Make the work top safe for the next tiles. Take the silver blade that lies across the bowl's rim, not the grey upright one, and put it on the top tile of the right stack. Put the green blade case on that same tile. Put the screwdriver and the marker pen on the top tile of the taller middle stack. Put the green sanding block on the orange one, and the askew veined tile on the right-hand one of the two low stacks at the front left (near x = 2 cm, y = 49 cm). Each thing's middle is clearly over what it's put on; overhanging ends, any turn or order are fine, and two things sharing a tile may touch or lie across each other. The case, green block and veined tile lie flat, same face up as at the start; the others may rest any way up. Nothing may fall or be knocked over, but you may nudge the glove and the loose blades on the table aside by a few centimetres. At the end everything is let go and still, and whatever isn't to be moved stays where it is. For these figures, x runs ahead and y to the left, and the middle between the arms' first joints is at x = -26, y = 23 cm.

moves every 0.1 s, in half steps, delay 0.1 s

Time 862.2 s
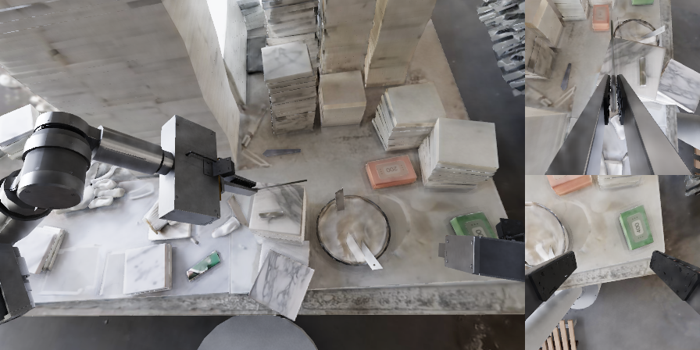C563 R569641277504596526598501482094e574625209 L477633309558581507510501401007e369610277

L508528487500506502494
L503532496
L500518498
L500504498
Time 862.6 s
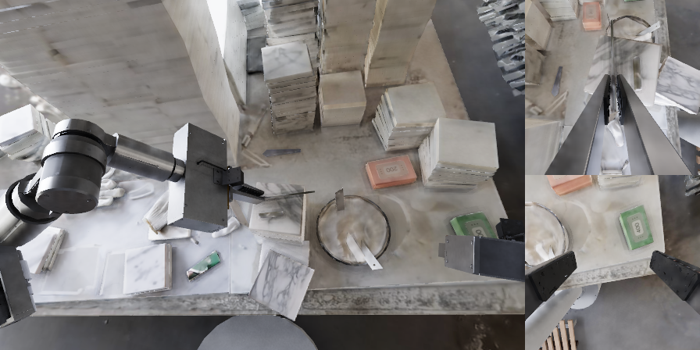C563 R569641277504596526598501482094e574625209 L479638307558581504506500400007e370611276

hold
hold
L502500500500500498516
L500500500500500498516
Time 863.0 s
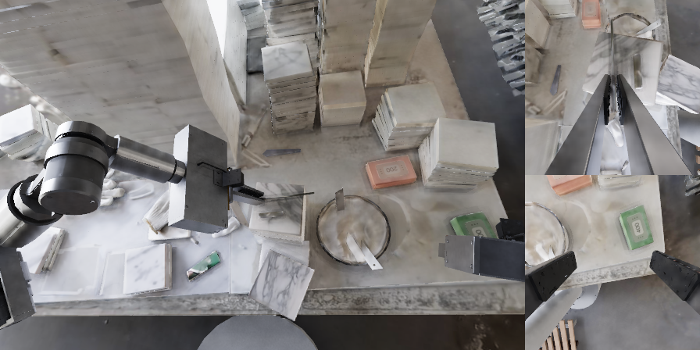C563 R569641277504596526598501482094e574625209 L479639307558581504506500400011e370611276

L500500500500500500506
hold
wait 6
L498482502
L497464504
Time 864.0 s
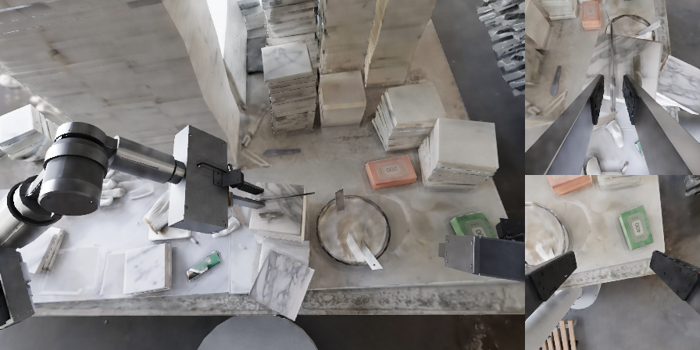C563 R569641277504596526598501482094e574625209 L479639307558581504506500400022e369611276

L486462526514502498500
L475464547529504496500
L464488557539504495509
L457510561548504493509e441544457
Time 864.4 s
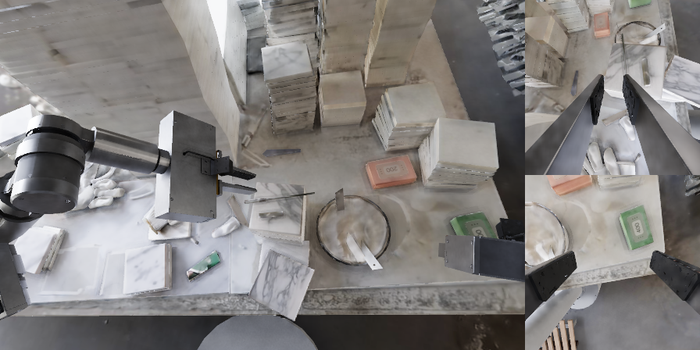C563 R569641277504596526598501482094e574625209 L475631314560578515505515401025e365611276

L454536540552502491509e434572410
L451562517552498491507
L448574483551498495508
L447574458551500499506
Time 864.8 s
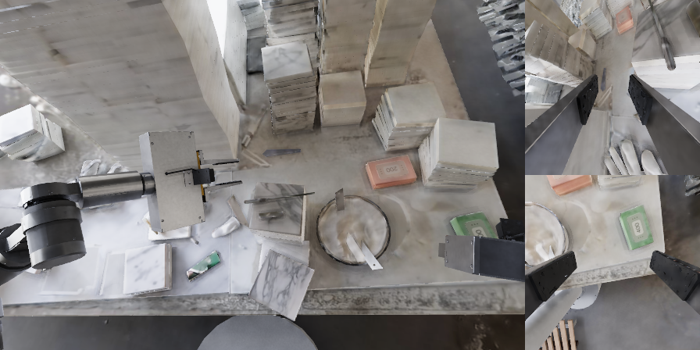C563 R569641277504596526598501482094e574625209 L466639321565563543506552415039e351624258

L454564423548502503508e449558293
L458554399548504505506e462542268
L470540381542506506506
L486524373539510508505
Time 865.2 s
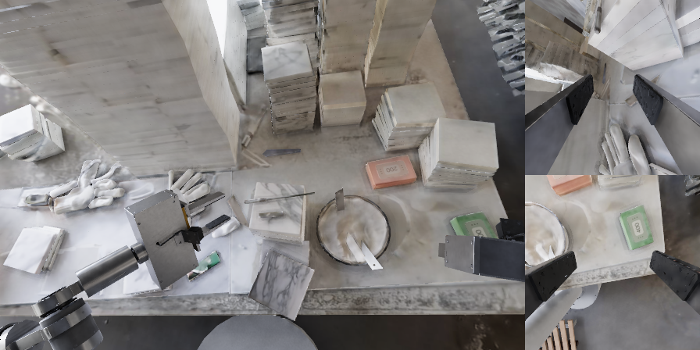C563 R569641277504596526598501482094e574625209 L457650305565544561503579439050e339634219

L502510375537512507507
L512502374535516507505
L526496376533518507506
L536494378531520506505
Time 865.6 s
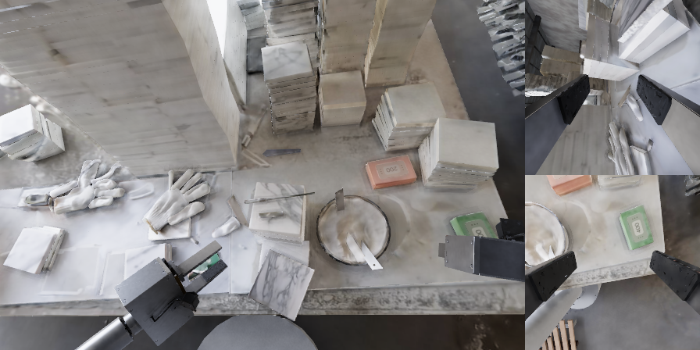C563 R569641277504596526598501482094e574625209 L458651279570529565493594465060e338629183

L542492401528520504505
L544498415526520504500
L532502444518512501500e603434416
L521498467508506497500
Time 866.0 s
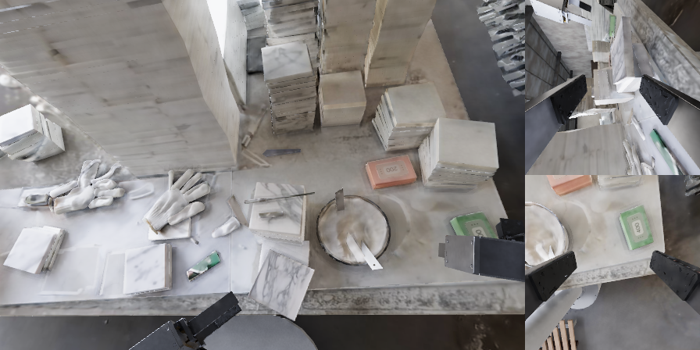C563 R569641277504596526598501482094e574625209 L467649259579518558486598488066e357614152

L510498485
L503500496
hold
hold
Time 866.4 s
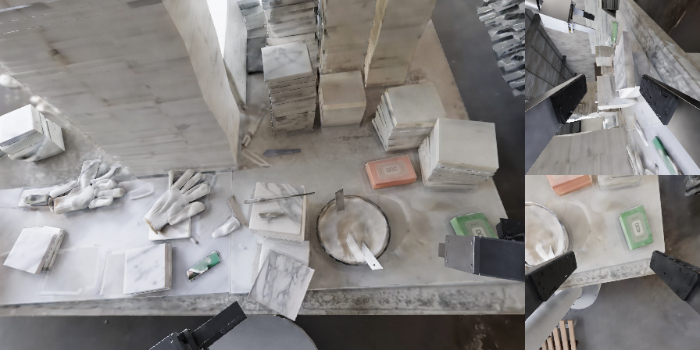C563 R569641277504596526598501482094e574625209 L469649257580516558487599491066e362612150

L511512506
L523522511
L530516518e510522530
L533506525e501530538
L531504521
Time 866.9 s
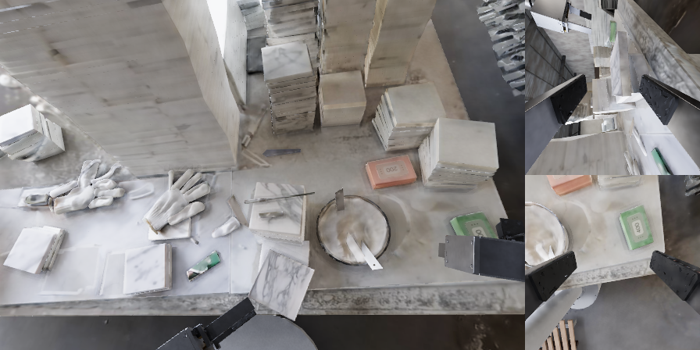C563 R569641277504596526598501482094e574625209 L474652259580516557487599491066e365614153

Re500500500 L516500512e512508514
Re500500500 L503498505e512498502
L513500510
L513502508500500500460
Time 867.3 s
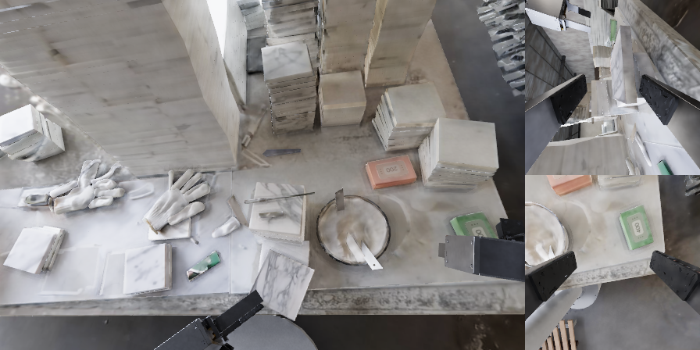C563 R569641277504596526598501482094e574625209 L477653261580516557487599491066e367616156

L503500505500500500460
L500500500500500500460
L500500500500500500469
L500500500500500500486
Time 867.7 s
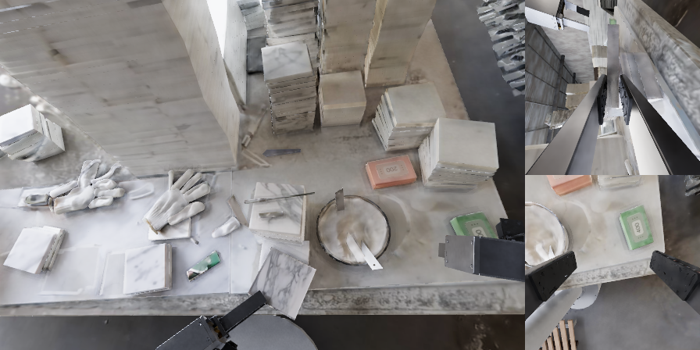C563 R569641277504596526598501482094e574625209 L478653262580516557487599490014e368616157

L500500500500500500487
L500500500500500500487
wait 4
L493486495503500496490
L483470492505500493490
L454476498505492493490
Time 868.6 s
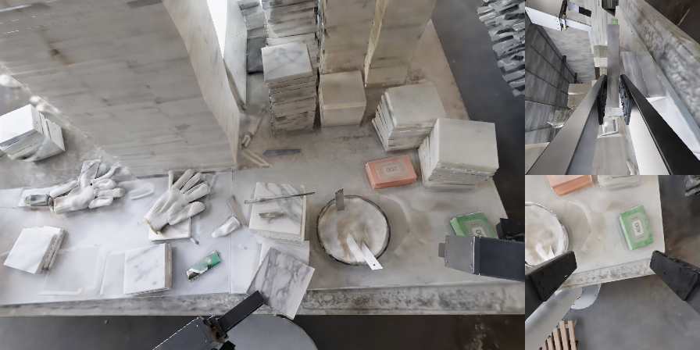C563 R569641277504596526598501482094e574625209 L477651262580514558488599492014e368615156

L429490504505484493490
L410504507503476494490e504460456
L399508512503472496490e495466461
L393514511501470494490
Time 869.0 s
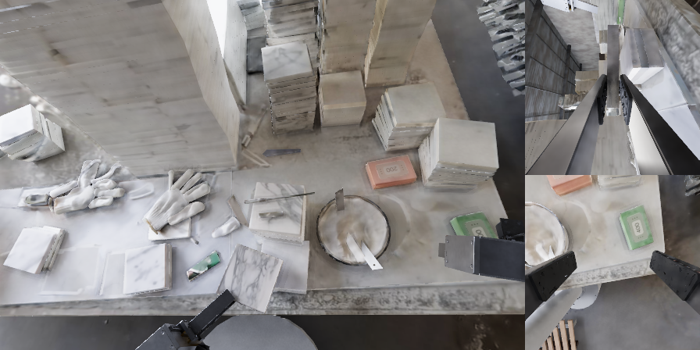C563 R569641277504596526598501482094e574625209 L461650263572509568493600495014e370607147

L394514509503468496490
L392514507505462497490
L392518505503458496490
L391522503501454494490
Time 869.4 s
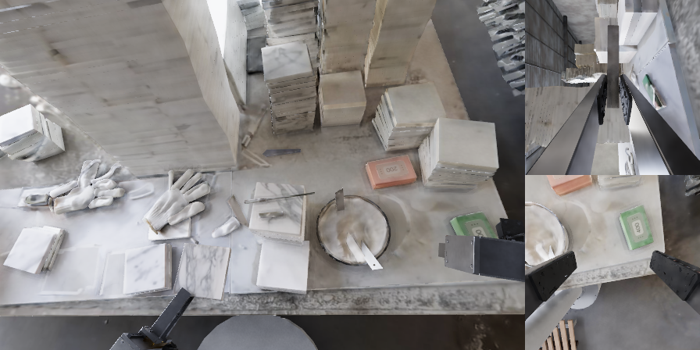C563 R569641277504596526598501482094e574625209 L441652265556505583496600497014e373600141

L395522499503454496490
L401520498504456499490
L405518499505456497490
L433514501503468496490
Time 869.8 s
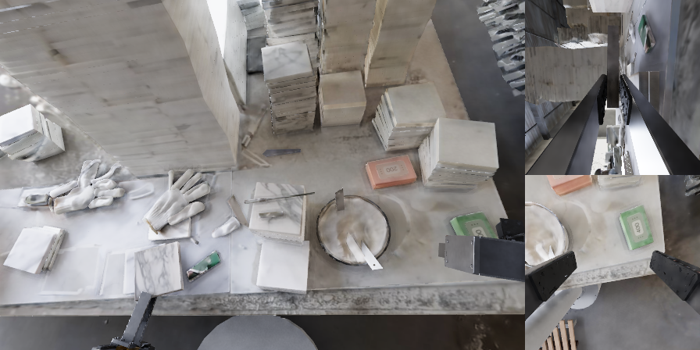C563 R569641277504596526598501482094e574625209 L416658265521502598499600498014e373599139

L458508500500480498490e493512507
L480502501500492500490e492506503
L494500501
hold
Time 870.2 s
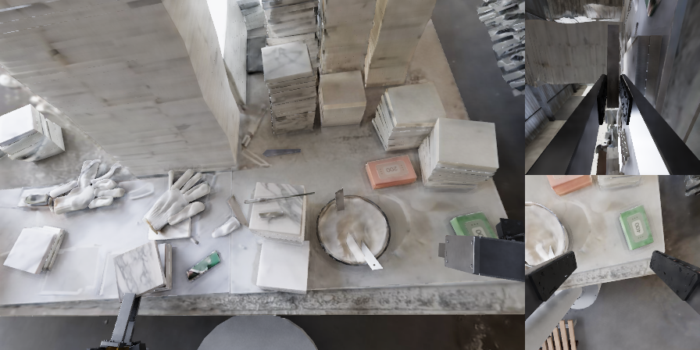C563 R569641277504596526598501482094e574625209 L408659265509501600500600499014e372600141

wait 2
L500512498
L500526498
L500526500e471530520
L500522500e463530521
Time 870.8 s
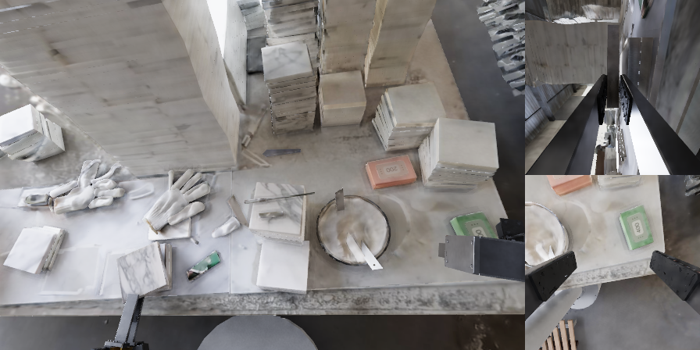C563 R569641277504596526598501482094e574625209 L408663265509501600500600499014e371602142

L500512500
hold
hold
hold
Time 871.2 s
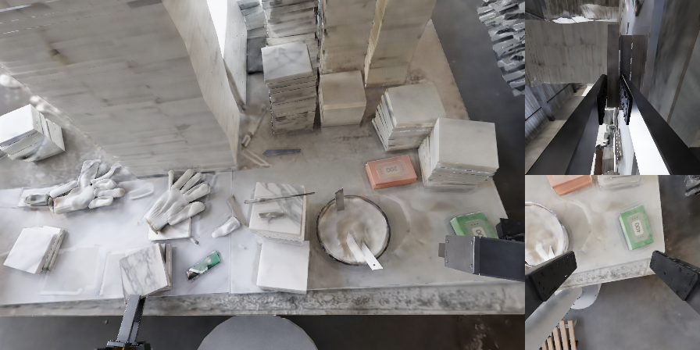C563 R569641277504596526598501482094e574625209 L408665264509501600500600499014e367606144

L500504500500500500514
L500506500500500500511
L500504500500500500518
L500502500500500500513e483510506
Le481510505
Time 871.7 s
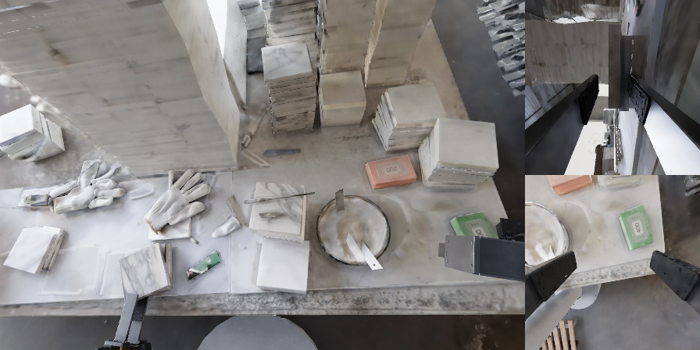C563 R569641277504596526598501482094e574625209 L408665265509500600500600500037e367606145

hold
hold
hold
hold
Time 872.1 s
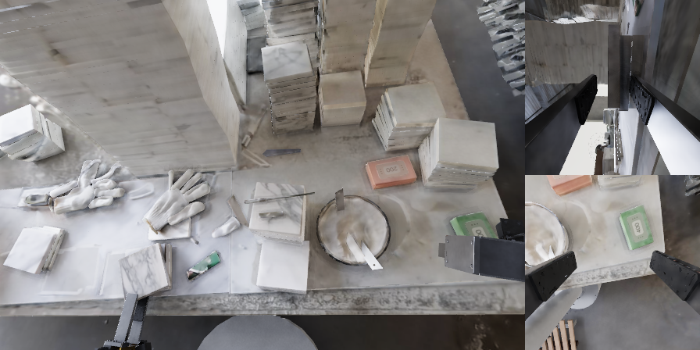C563 R569641277504596526598501482094e574625209 L408665265509500600500600500039e365607145

hold
hold
hold
L499500480
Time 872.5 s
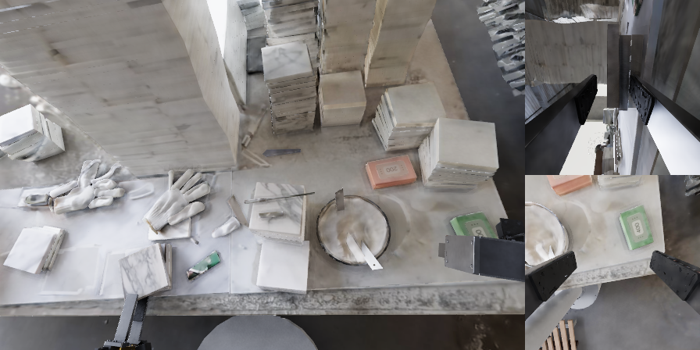C563 R569641277504596526598501482094e574625209 L408665265509501600500600499039e364607145

L496500457
L483494449498504500500
L471484451496508499500e421482473
L446470470494516501516e377470466
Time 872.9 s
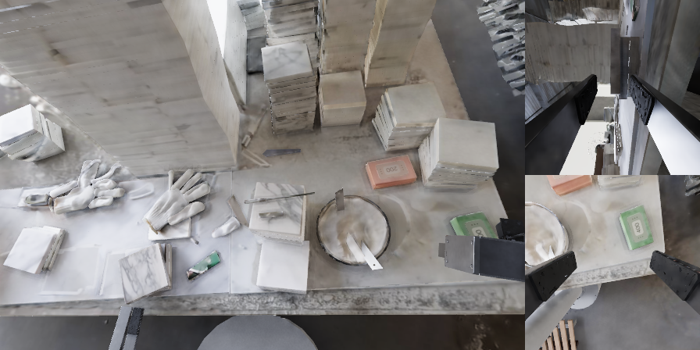C563 R569641277504596526598501482094e574625209 L406664258510500600500600500039e362605142

L427458490492524501516
L440464498492520501509
L458476496494514501505
L480488497496506501500
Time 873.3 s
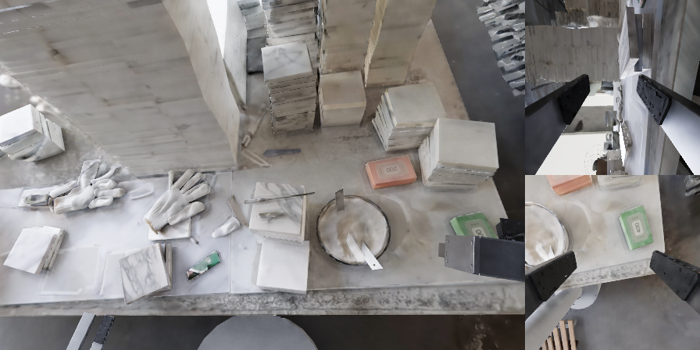C563 R569641277504596526598501482094e574625209 L393656255524506597499600495059e336597136

L494498497
hold
hold
hold
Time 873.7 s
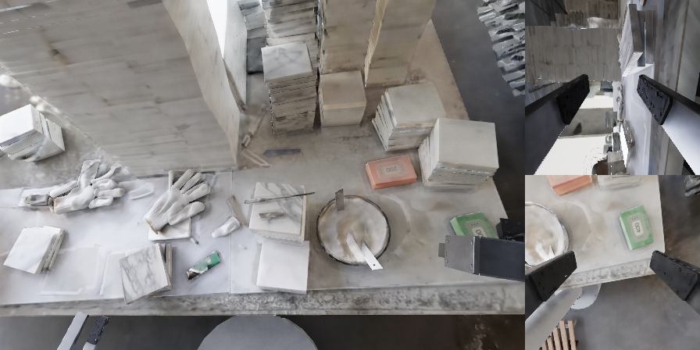C563 R569641277504596526598501482094e574625209 L391655255525507597498600493059e333595135

R511510508498494500500
R522520517496488499500
R540536532492478499495
R555548542488470498495
R560550545488468498494
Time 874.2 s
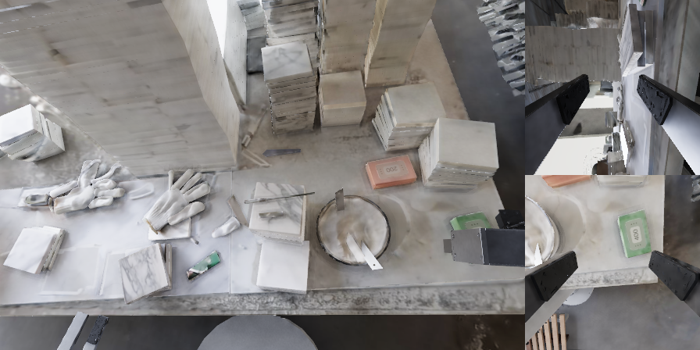C563 R575647282501598522600501495091e578623210 L391655255525507597498600493059e333595135

R560550547488468498495
R544538534490476499500
R529524522494486499500
R514512512498494500500
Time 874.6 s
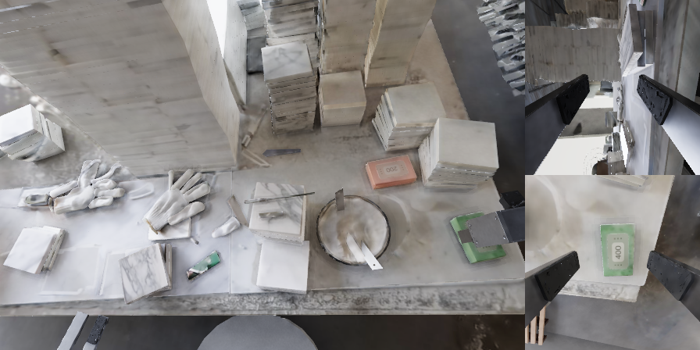C563 R586656290498599514599500515087e586619213 L391655255525507597498600493059e333595135

R504502503
hold
hold
R502518500500500500493
R502536500500498500493
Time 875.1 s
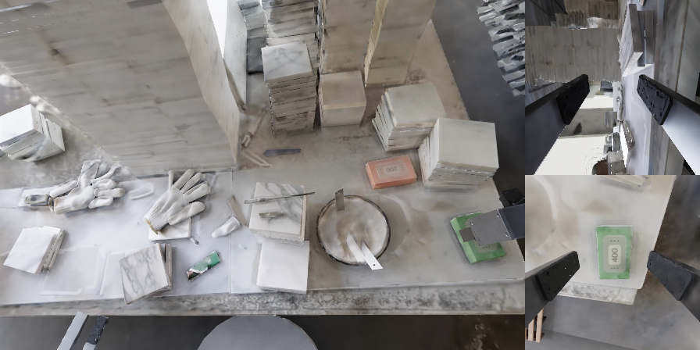C563 R587658291498599514599500517085e587618214 L391655255525507597498600493059e333595135

R502550498500498500494
R503556496500500500495
R500546498
R500540498
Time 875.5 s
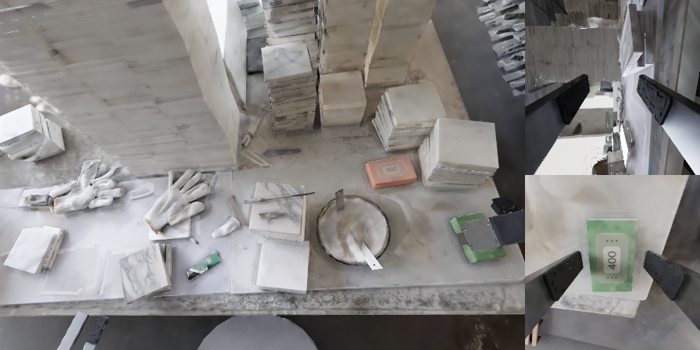C563 R588667291498599514598500517078e586620210 L391655255525507597498600493059e333595135

R500522500500500500460
R500506500500500500460
R500500500500500500460
R500500500500500500460
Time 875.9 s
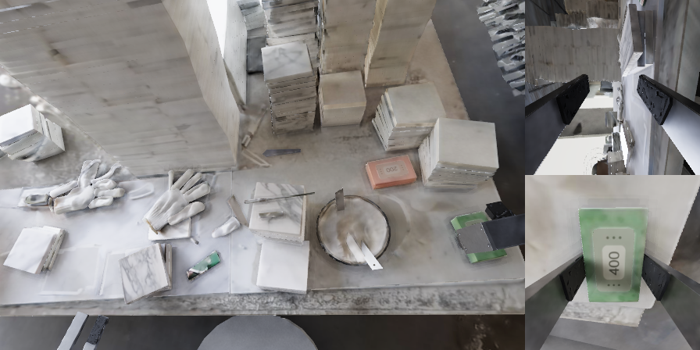C563 R588671290498599514598500517058e585621208 L391655255525507597498600493059e333595135

R500500500500500500460
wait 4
R496480501
R493460503
R474450514498486500490
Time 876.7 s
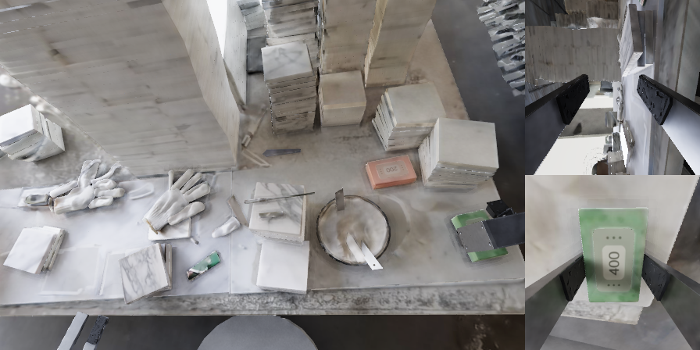C563 R587669291498599514598500518058e585621210 L391655255525507597498600493059e333595135

R454448526498474500490
R426456538498460502490
R409466544498450502490
R395470546498448502490
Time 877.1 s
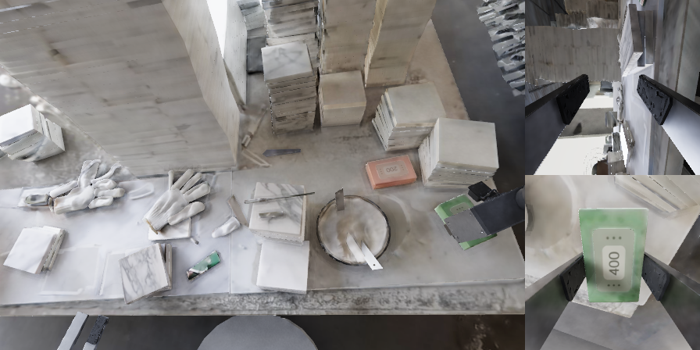C563 R576659297495599511592500540058e583617220 L391655255525507597498600493059e333595135

R388472549499446504490
R397476558499444504490
R410482566500444502490
R441494576502448500490
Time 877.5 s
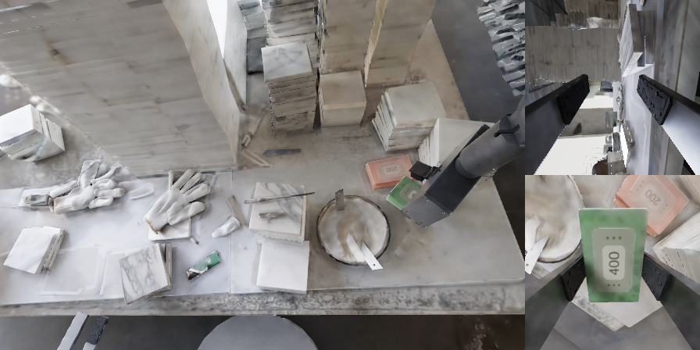C563 R554655307489599506567503574058e576611235 L391655255525507597498600493059e333595135

R468504582504452501490
R500512583504460501490
R523518582504466499490
R523524554502480498490
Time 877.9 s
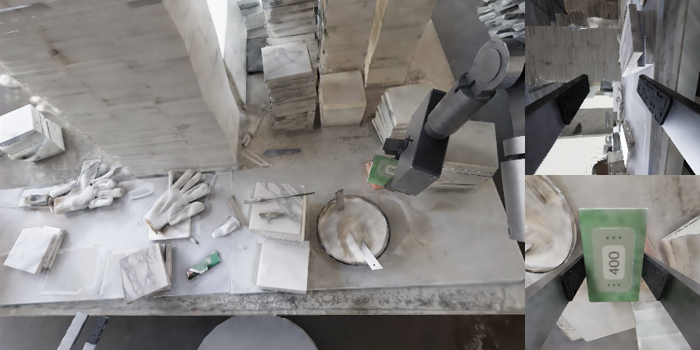C563 R550657324487599504538501593058e573603248 L391655255525507597498600493059e333595135

R514526532502490500490
R506530513
R501530504
R500518500e486506498
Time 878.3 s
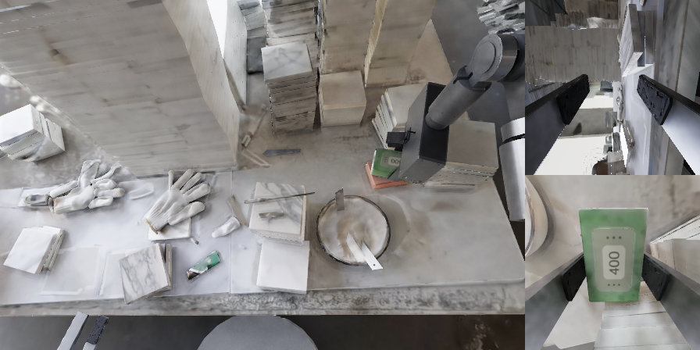C563 R552662331487599504531500595058e572599252 L391655255525507597498600493059e333595135

R500506498e488504500
hold
hold
hold
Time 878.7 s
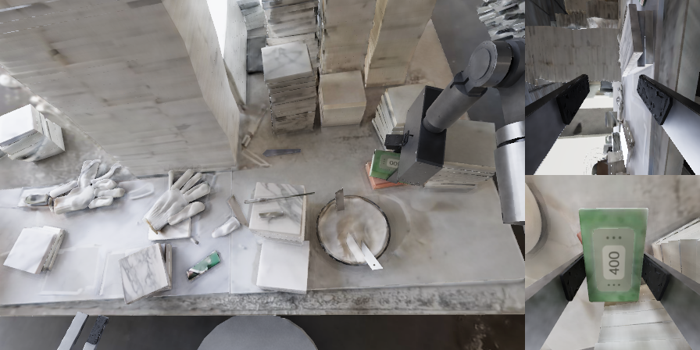C563 R552664331487599504531500595058e571600252 L391655255525507597498600493059e333595135

R500498500500500500517
R500500500500500500517
R500500500500500500511
hold
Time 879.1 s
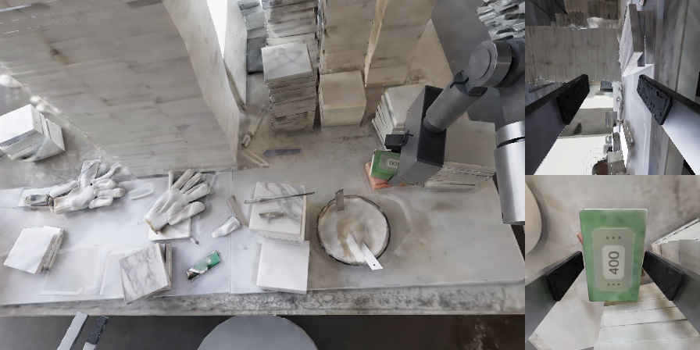C563 R552664331487599505531500595075e571600252 L391655255525507597498600493059e333595135

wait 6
R500480500
R500458500
R492444485496508497500
R485442464495518495500
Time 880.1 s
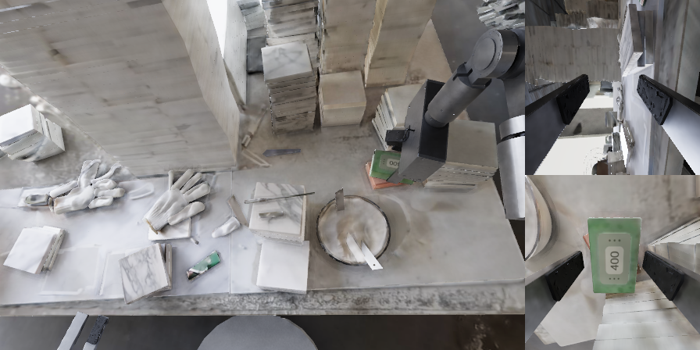C563 R551658330487599504531500595075e571599252 L391655255525507597498600493059e333595135

R473462436493530491492
R465484408490542488492
R458498397488546488491
R457504391488548486493e446552456
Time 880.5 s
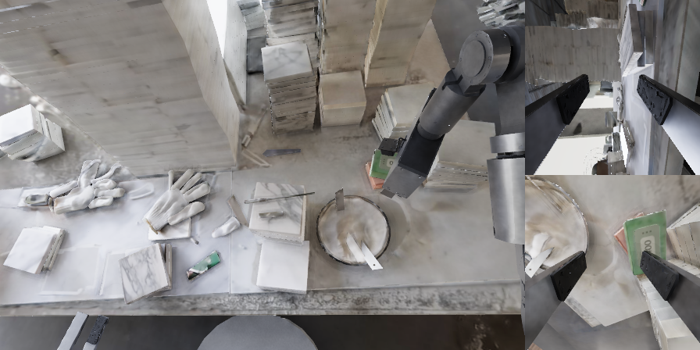C563 R546651315495600500556503583067e567605248 L391655255525507597498600493059e333595135

R455508387488548486492e440552453
R452510386488550488493
R458506397490546488492
R464502410493538491494
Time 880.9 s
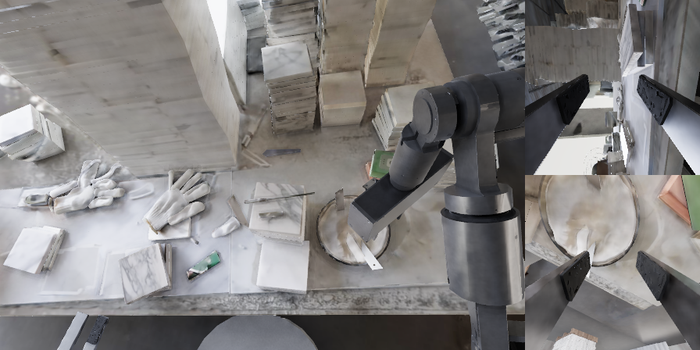C563 R537652291503600492583502556056e556615239 L391655255525507597498600493059e333595135

R473502436495526495500
R482500457497518495500
R493500479498510498500
R497500495
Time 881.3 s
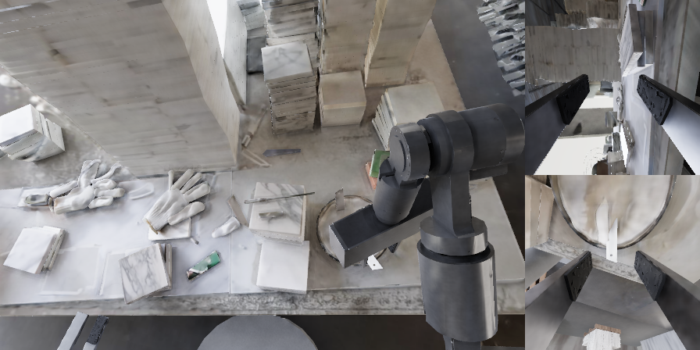C563 R532652280506599488591499540053e550619233 L391655255525507597498600493059e333595135

hold
hold
hold
R506514489500498500489
R511530477500498500489
